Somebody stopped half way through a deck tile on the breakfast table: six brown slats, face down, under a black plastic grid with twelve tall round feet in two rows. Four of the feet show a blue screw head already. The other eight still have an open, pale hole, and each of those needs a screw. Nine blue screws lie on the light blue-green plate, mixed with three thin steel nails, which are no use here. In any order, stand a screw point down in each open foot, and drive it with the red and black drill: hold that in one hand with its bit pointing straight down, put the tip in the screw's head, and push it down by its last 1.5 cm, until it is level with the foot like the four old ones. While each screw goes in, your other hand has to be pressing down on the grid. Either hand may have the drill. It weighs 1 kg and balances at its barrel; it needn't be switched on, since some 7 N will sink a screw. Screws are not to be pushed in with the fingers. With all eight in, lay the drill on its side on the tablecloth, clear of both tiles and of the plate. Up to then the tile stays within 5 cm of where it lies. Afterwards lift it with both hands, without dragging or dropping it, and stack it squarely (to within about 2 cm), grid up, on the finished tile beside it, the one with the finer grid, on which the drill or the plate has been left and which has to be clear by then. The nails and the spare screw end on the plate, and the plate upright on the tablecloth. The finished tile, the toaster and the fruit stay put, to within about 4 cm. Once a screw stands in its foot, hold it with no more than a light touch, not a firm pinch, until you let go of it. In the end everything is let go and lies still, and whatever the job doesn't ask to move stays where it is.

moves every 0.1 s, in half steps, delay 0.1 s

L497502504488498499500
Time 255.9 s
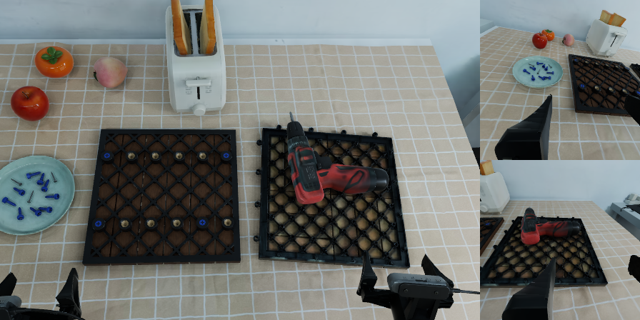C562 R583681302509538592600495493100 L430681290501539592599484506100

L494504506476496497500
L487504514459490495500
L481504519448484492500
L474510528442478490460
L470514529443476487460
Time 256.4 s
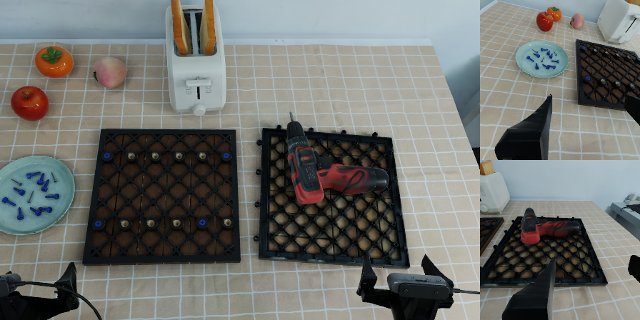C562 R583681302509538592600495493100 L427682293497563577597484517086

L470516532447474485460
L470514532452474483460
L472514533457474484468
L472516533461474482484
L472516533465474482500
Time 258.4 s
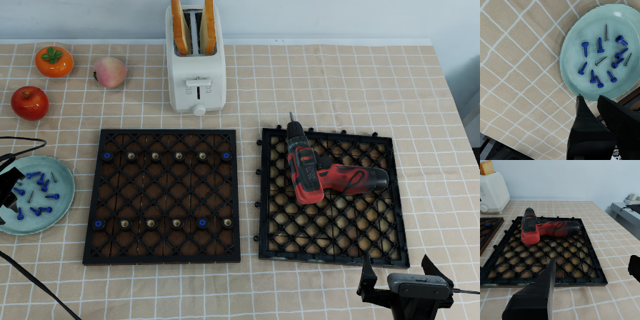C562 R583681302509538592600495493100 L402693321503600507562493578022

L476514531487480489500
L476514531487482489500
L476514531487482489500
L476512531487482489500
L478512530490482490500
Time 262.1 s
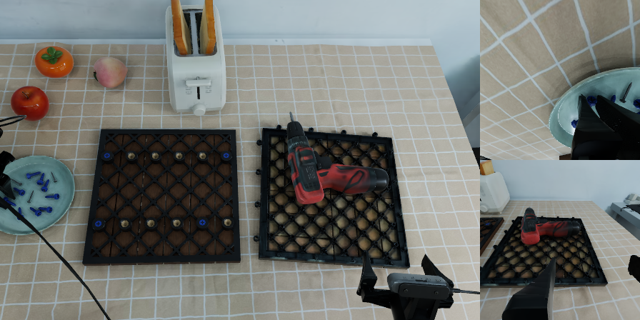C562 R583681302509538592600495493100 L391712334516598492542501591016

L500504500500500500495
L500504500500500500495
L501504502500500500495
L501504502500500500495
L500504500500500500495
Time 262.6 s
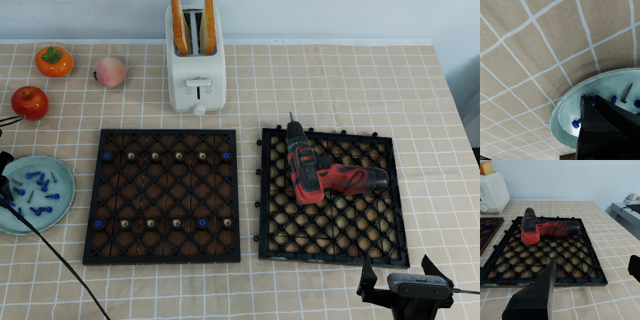C562 R583681302509538592600495493100 L391712334516598492542501591011

L501504502500500500509
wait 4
L500490500
L502480499
L509454500501504502500
L516430500505506504500
L544422510515520510500
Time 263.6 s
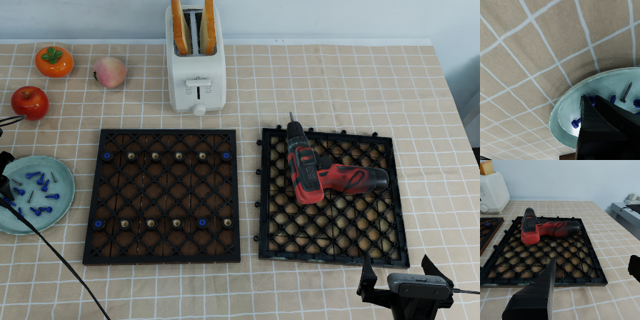C562 R583681302509538592600495493100 L391711334516598492543500590011

L568424516525532516500
L603442527540552524500
L625454538553566531500
L638458546563574532500
L641456551568578529500
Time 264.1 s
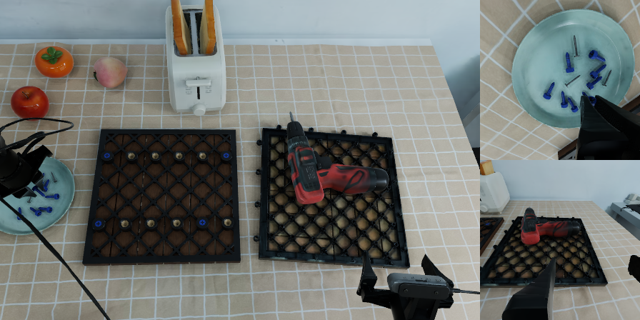C562 R583681302509538592600495493100 L411703339505599511567488573011

L642454553570576528500
L643454555571576526500
L647452555570572521500
L650450556571570519500
L650448556572566516500
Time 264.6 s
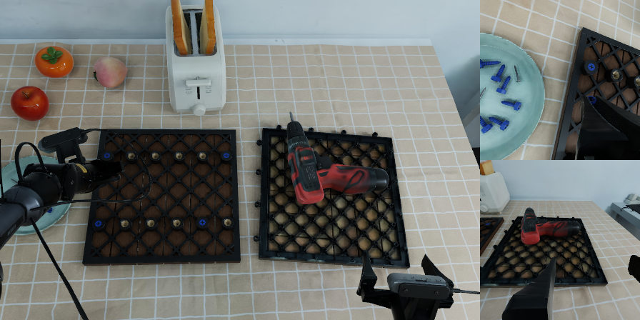C562 R583681302509538592600495493100 L442701348507585552596480521011

L653448557573562513500
L655454553572558511500
L657458552573554509500
L648458548568546504500
L637456544566542501500
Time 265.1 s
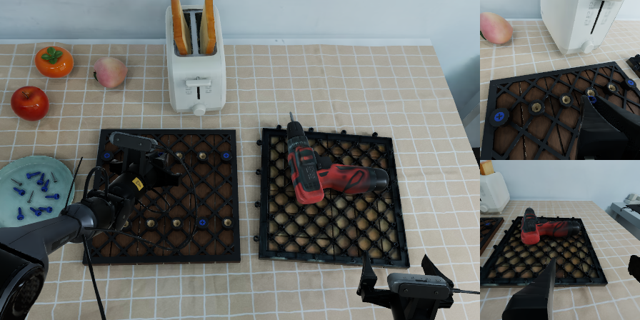C562 R583681302509538592600495493100 L474697358529555578595489472011

L608466540554532498500
L581478532544522497500
L548490522526512497500
L526494515517506498500
L514486513511504499500
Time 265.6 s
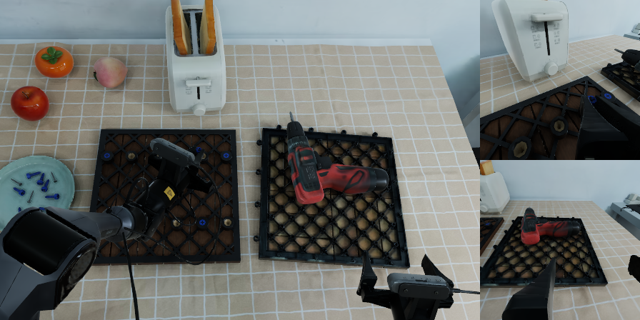C562 R583681302509538592600495493100 L491700363543533584589499455011

L508476511509502500500
L508470511506502499500
L508470511506502499500
L507470512506502499500
L507470512506502499500
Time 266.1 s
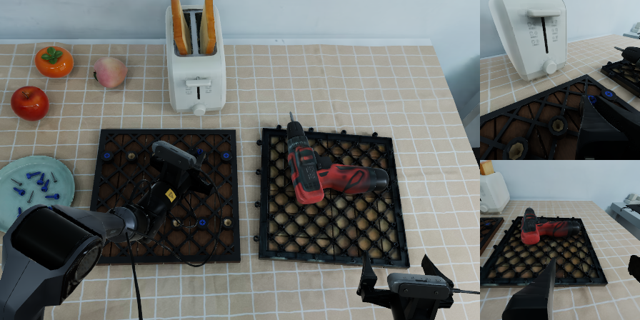C562 R583681302509538592600495493100 L492701363544532584589500454011

L505474509
L503480505
L502488504
L499496503
hold
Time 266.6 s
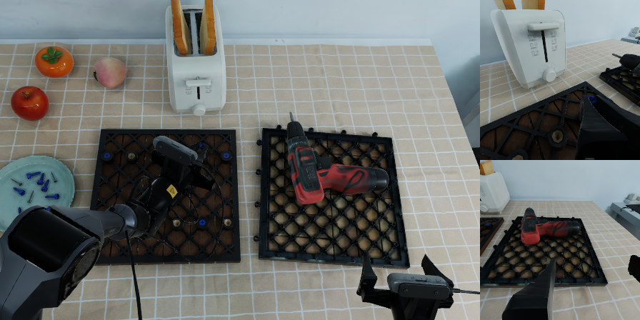C562 R583681302509538592600495493100 L493697364544529585588501453011

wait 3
L499504498
L501508497
L501516497
L499524498
L499530498
L499532498
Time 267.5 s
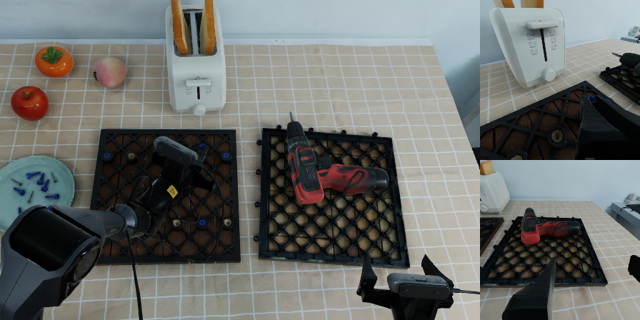C562 R583681302509538592600495493100 L493699364545529585588501453011

L497530499
L498528501
L500522500
L500516500
L498512501
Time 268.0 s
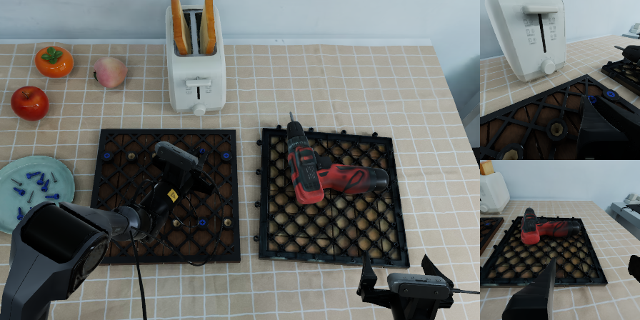C562 R583681302509538592600495493100 L493703364544530584588501453011

L498508501
L500508500502498499514
L500508500
L500508500500500500496
L500508500499500498495
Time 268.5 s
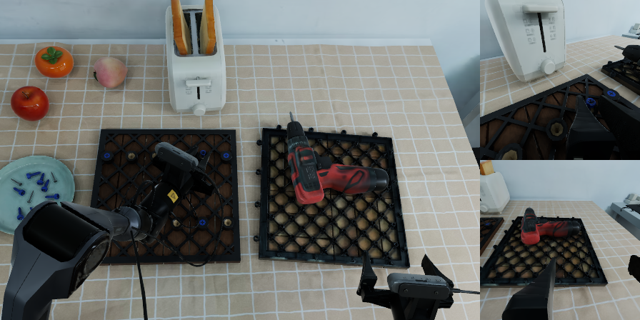C562 R583681302509538592600495493100 L493703364545529585588502453022

L500504500
hold
hold
hold
hold
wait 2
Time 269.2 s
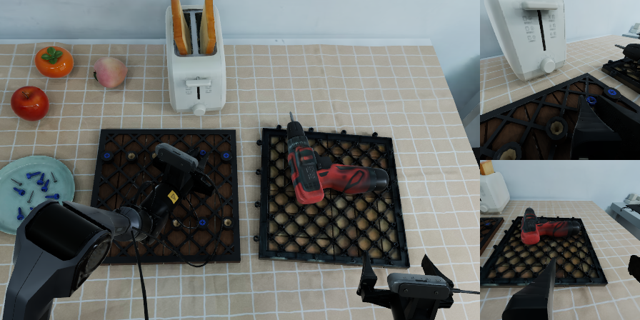C562 R583681302509538592600495493100 L493704364545529585588501453018

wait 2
L496490497
L495478496
L487458489497500506500
L476444481494500514500
L449458473488504533500
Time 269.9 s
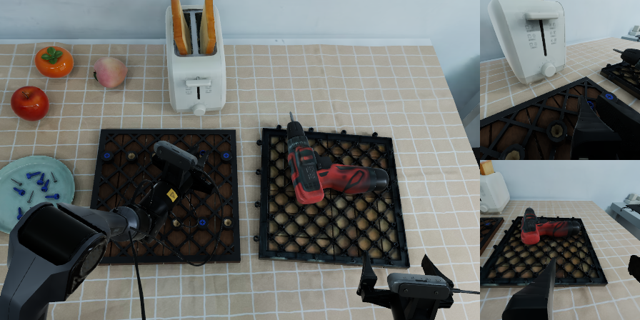C562 R583681302509538592600495493100 L492700364545529585588501453018

L427480469484506551500
L399504463477512571500
L383514456473516585500
L372518451469522591500
L368520448468524592500
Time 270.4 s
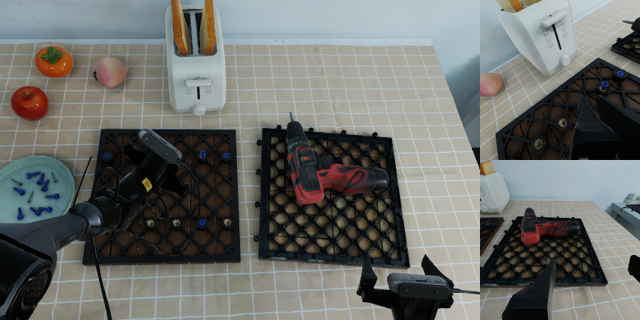C562 R583681302509538592600495493100 L473694358531557576577532445018

L366520449462526591500
L365514452460528590500
L366508454451530587500
L366506449445530584500
L363504448437530581500
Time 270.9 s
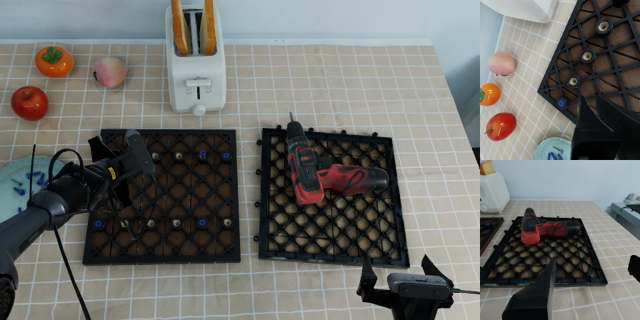C562 R583681302509538592600495493100 L450697350503584555542548423018

L362506445431530578500
L366510445424526570500
L372510444420522563500
L399514452431516548500
L421516458442510536500
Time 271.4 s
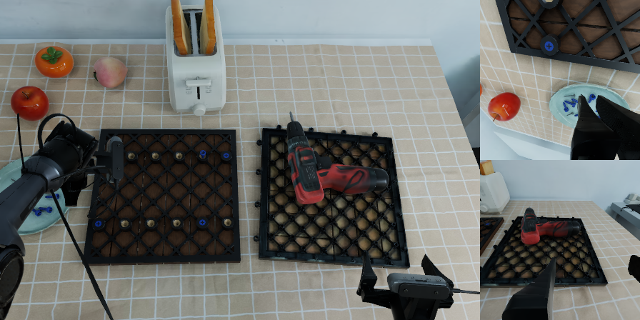C562 R583681302509538592600495493100 L423698343465593513506516401018

L452520469464506522500
L473522478479502511500
L487514484489502506500
L491508487491500505500
L493504488493500504500
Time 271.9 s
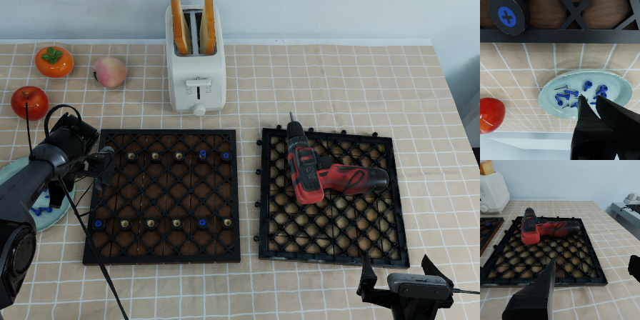C562 R583681302509538592600495493100 L418702341458591502502503400018

L493502488493500504500
L493500488493500504500
L493500488495500503500
L494500489495500503500
L495502491
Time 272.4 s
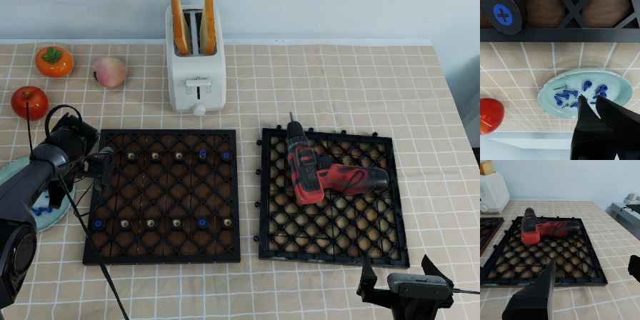C562 R583681302509538592600495493100 L418702340457590501502503400018

L496502493
L497502495
L498502496
hold
hold
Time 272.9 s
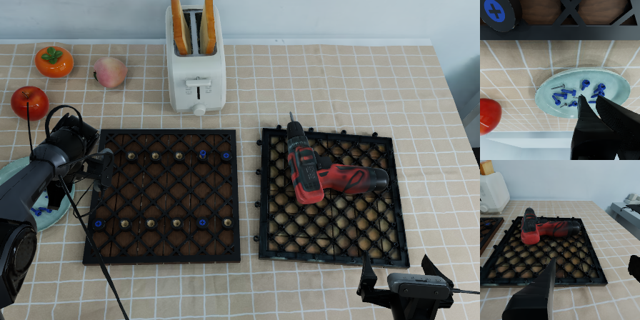C562 R583681302509538592600495493100 L417702339456590500503501400018

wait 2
L500504500500502500505
L498508501500502500505
L496520500
L495530503502504499500
L493540504502506499500
L490544503502506499500
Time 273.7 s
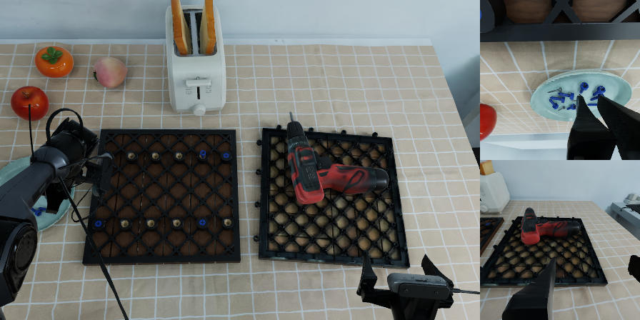C562 R583681302509538592600495493100 L416705338456590498501499400022

L491538505
L493530504504502498500
L498516505
L501508506
L501504506
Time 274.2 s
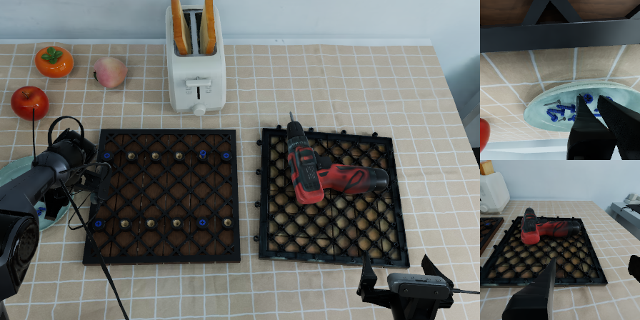C562 R583681302509538592600495493100 L414711337455590499498498400022

L501504506
L502504504502500499495
L502504504502500499495
L502504504502500499495
L502504499500500500495
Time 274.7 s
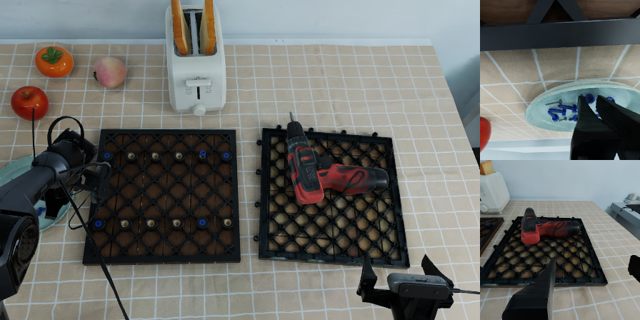C562 R583681302509538592600495493100 L414711338456590500499499400018

L502502499499500498495
L501502497497500499495
L501502497497500499495
L501502497497500499495
L501502497498500501495
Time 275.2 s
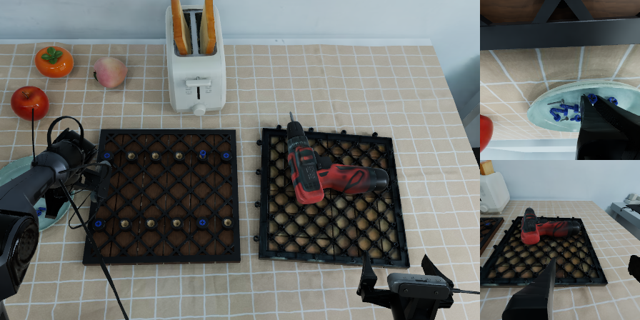C562 R583681302509538592600495493100 L414711339456590501499500400011

L501502497498500501495
L501502497498500501495
L501502497498500501509
L501492497498500501507
L503482496
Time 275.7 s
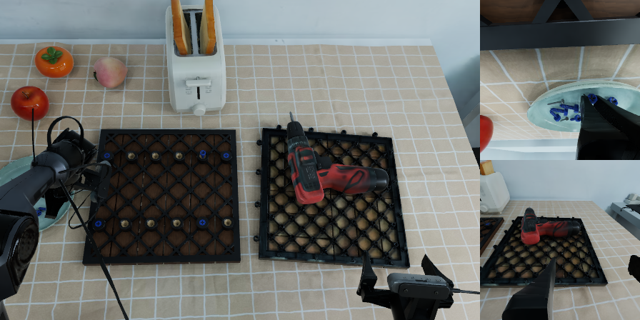C562 R583681302509538592600495493100 L414711339456590501498500400011

L508456498502500499500
L512432501505498497500
L533424514523492488500
L552426529539488479500
L582440542558478464500
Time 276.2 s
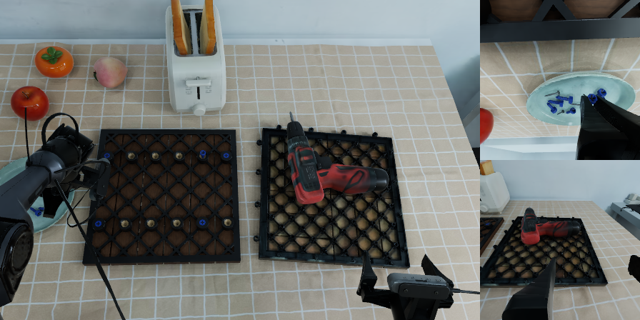C562 R583681302509538592600495493100 L416705337458591501501502400011

L603454549570470453500
L622462557575462442500
L628460561574458435500
L629456563569456429500
L629454563563454423500
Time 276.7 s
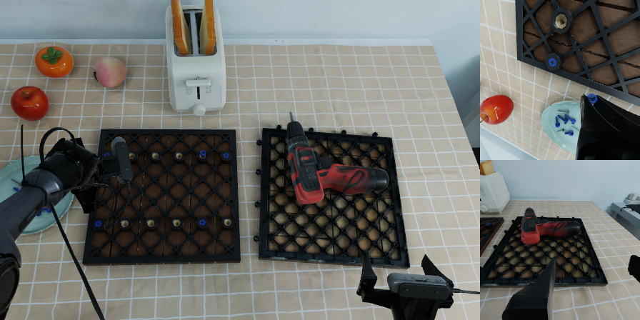C562 R583681302509538592600495493100 L438701346488592537534539414011

L628450561557454420500
L628448561550456416500
L630446560544458413500
L628446561540458410500
L617452553534464416500
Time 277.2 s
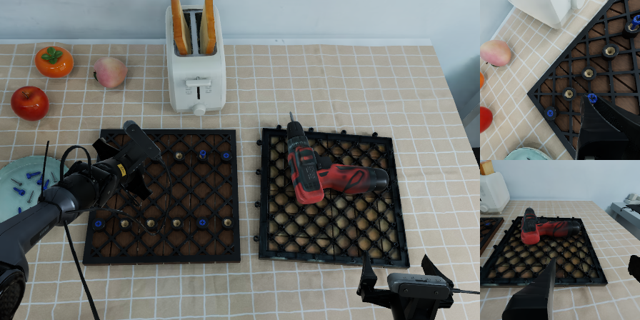C562 R583681302509538592600495493100 L461698355515577561573533441011

L605456548528468421500
L582472538522478439500
L561486529518486454500
L535494520513492473500
L521494514511496483500
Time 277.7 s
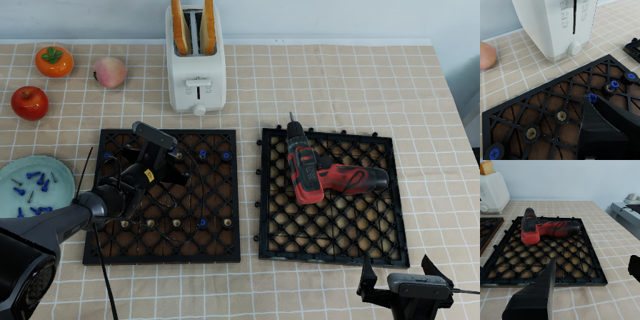C562 R583681302509538592600495493100 L477699362530560574591505459011

L513484511509498491500
L512476510510500493500
L511470508508500494500
L511470508508500494500
L511470508508500494500
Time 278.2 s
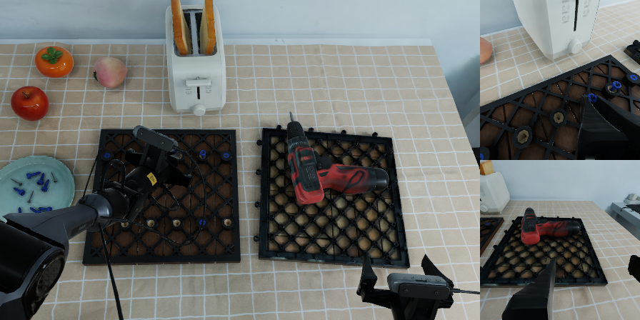C562 R583681302509538592600495493100 L478701362531558575592502460011

L511470508508500494500
L508472507509500495500
L506476506507500496500
L505480504
L502488504
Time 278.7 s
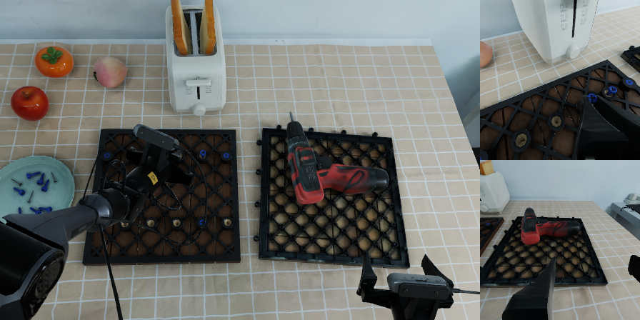C562 R583681302509538592600495493100 L479699363532555577592501461011

L501494502
hold
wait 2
L501502502500500500509
L501506502
L501514502
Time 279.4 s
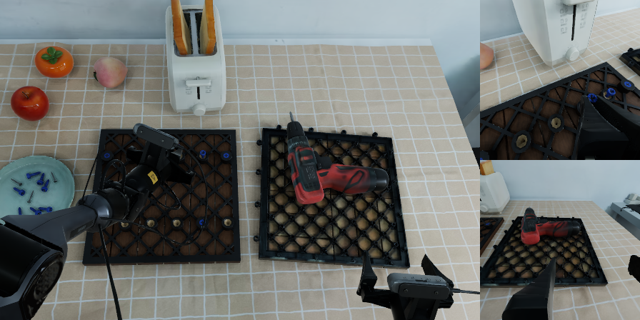C562 R583681302509538592600495493100 L479698363532555577592501461011

L500522500
L500530500
L499536498
L497538495
L497536495
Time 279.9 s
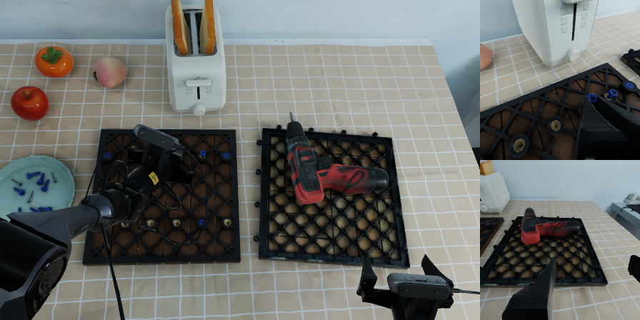C562 R583681302509538592600495493100 L479699364533553578592501461011

L496532493
L496528493
L496526493
L496524493
L496522493495500503514
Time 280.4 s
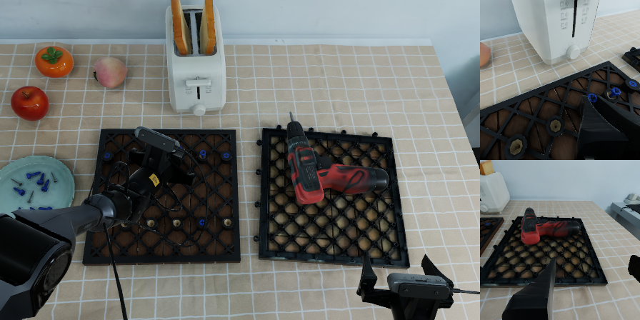C562 R583681302509538592600495493100 L480701364533553578592501461011

L496522493
L495522491495500503496
L496518493496500502495
L497512495
L499506498
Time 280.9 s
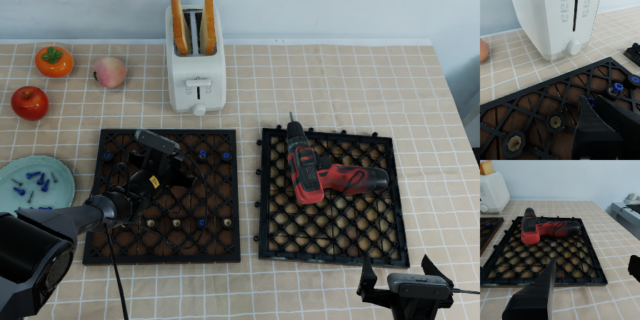C562 R583681302509538592600495493100 L479703363533554577592501461017

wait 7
L499490498
L498478496
L491458491495498498500
L484436488494494497500
L460446485483480489500
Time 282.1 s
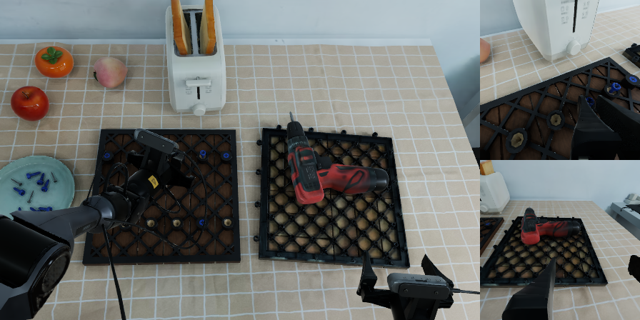C562 R583681302509538592600495493100 L479699362532555577592500462018

L442464486473470483500
L415486485458452473500
L396498483450438466500
L387498484449430459500
L388496485450424457500
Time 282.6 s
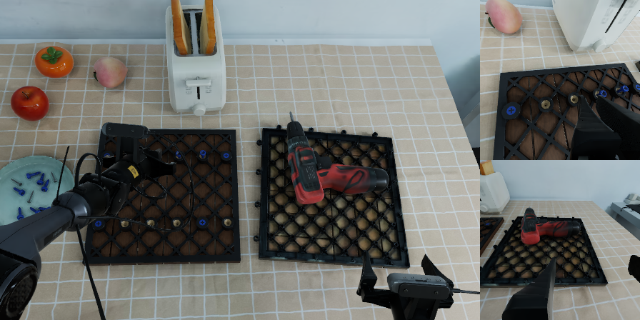C562 R583681302509538592600495493100 L465696359521568570598481490018

L390494486450422454500
L390492486452420453500
L391492483454418452500
L393492482455416449500
L392492481455416449500
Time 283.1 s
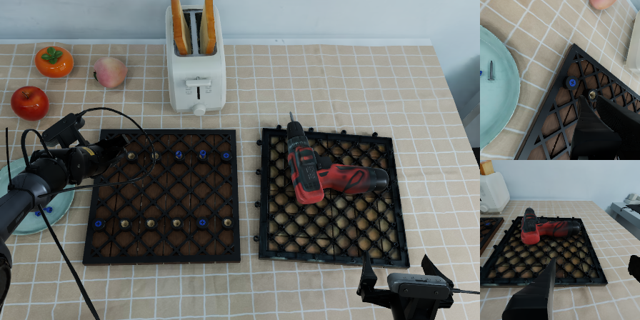C562 R583681302509538592600495493100 L442697356510585552576460551018

L394496480454416448500
L396502479454416448500
L397504478453416446500
L397504478455416445500
L399502477455418442500
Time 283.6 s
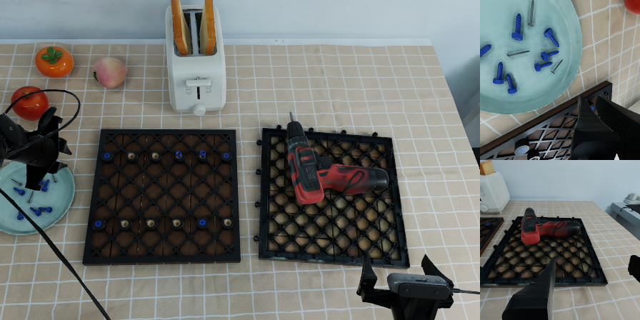C562 R583681302509538592600495493100 L420697353516593532516465592018

L405500476459424445500
L411498477460432447500
L433502481468448458500
L453508484476462468500
L476514488487480480500
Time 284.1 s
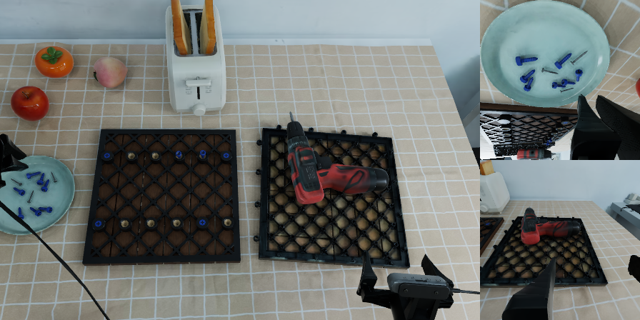C562 R583681302509538592600495493100 L399699351534592522461492592018

L494518492493492488500
L500510496496498493500
L503502496
L503498496
L503496496
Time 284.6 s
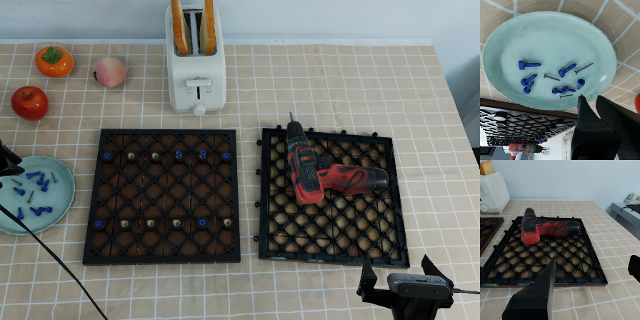C562 R583681302509538592600495493100 L398702350538590521455499589018

L503494496
L503496496
L503496496
L501496497
hold
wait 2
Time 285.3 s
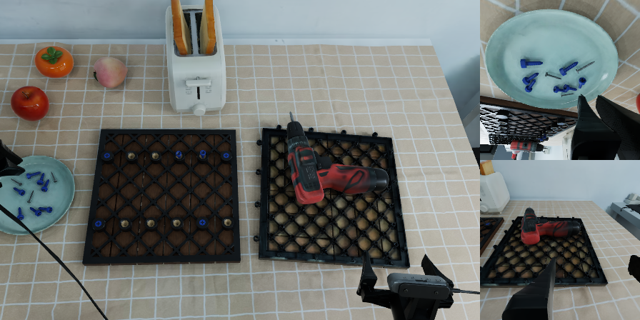C562 R583681302509538592600495493100 L398701350539590520456500590018

hold
L500504500500498500505
L501508502
L504522503
L505534504
L509546504
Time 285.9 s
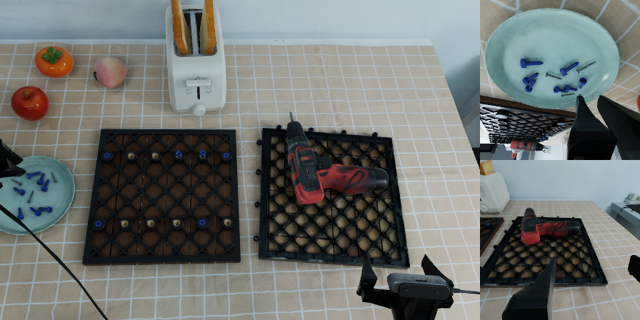C562 R583681302509538592600495493100 L398702350540590520455500589022

L509552504501502502500
L511546503
L513538502
L510524502
L508516502
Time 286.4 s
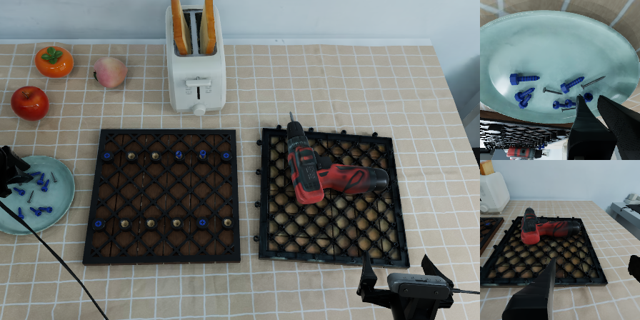C562 R583681302509538592600495493100 L399710350539590520455500589022

L505510502
L504508500
L504506500498500501495
L504506500498500501495
L503504501498500501495
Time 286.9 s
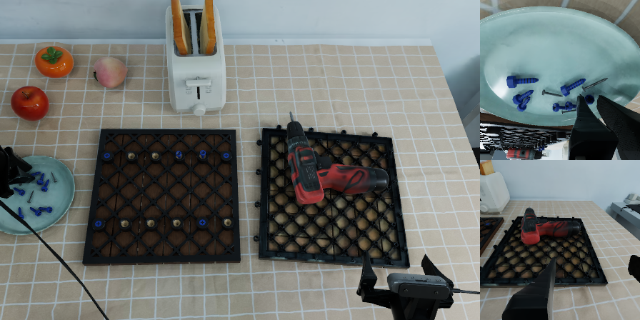C562 R583681302509538592600495493100 L400711350539590520455500589020

L500504500498500501495
L499502498500500500495
L499502498500500500495
L499502498500500500495
L499502498500500500495
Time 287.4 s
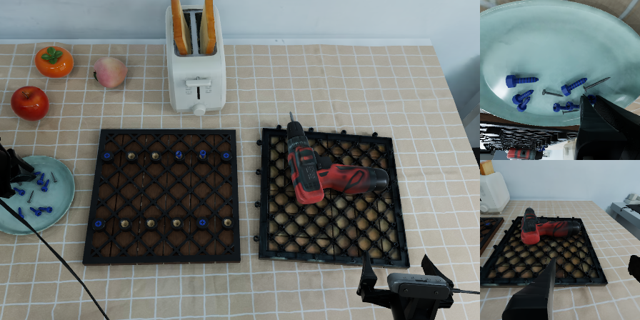C562 R583681302509538592600495493100 L400711350540590519456500590012

L499502498500500500495
L499502498500500500495
L499490498498500501495
L498480496497500499507
L500454496501502502500
